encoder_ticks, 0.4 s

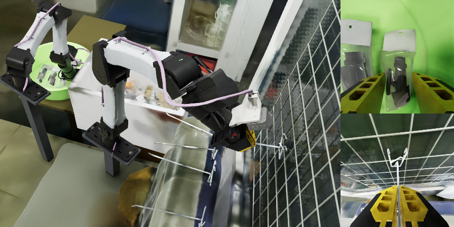R joints -99 90 107 -51 -24 -14, -3 -654 727, 28 -82 -51, -95 -32 -2, 3. L joints 18 165 62 37 4 -11, 353 325 52, 39 4 -92, 43 -89 14, 49. Camera -490 -666 1300, 59 28 -76, 54 -83 12
919,3077,3269,1470,1770,1884,3,2254,3931,2749,2465,2098,1928,49

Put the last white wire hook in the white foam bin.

894,2979,3182,1424,1747,1870,0,2255,3791,2661,2415,2097,1930,50
